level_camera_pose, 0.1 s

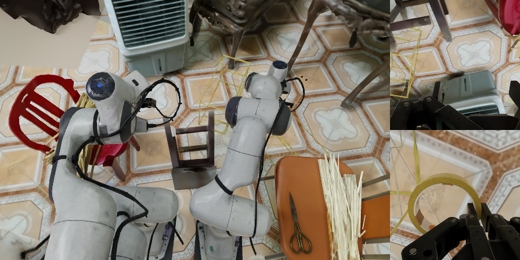R 438 1142 816, 10 99 1, -51 5 86, 12. L -203 727 520, 4 88 47, -100 1 6, 88. Camera 1311, 1 87 50, 100 -1 0
R609786454510599501449505586012 L449682380504588547400501506088

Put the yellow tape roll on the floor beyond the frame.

R607803458507600504449500586000
